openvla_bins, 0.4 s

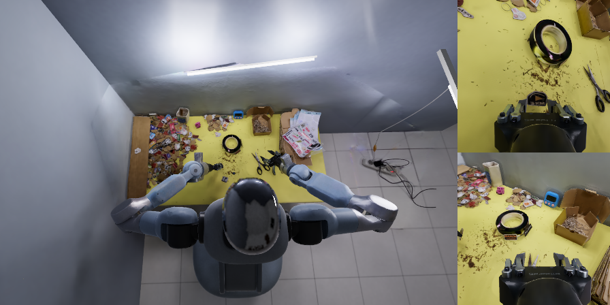R 213 9 1357, -45 -33 83, 79 -57 20, 56. L -58 85 1408, 42 -1 91, 90 -8 -42, 40. Camera 1408, 0 -33 -94

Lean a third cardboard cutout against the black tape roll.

128 128 128 128 128 128 138 126 116 131 151 132 159 71
